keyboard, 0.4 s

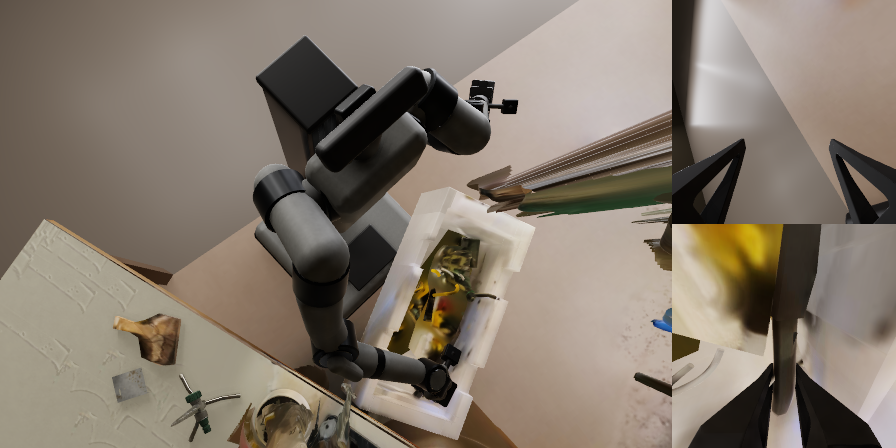R 242 1347 -186, -8 99 -6, 85 3 -53, 22. L 469 1425 661, 41 77 49, -1 54 -84, 89. Base. Camera 1134, 0 98 18, 100 0 0

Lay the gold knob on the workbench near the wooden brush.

R> a7 r4 w6 e3 j1 x7 L> x1
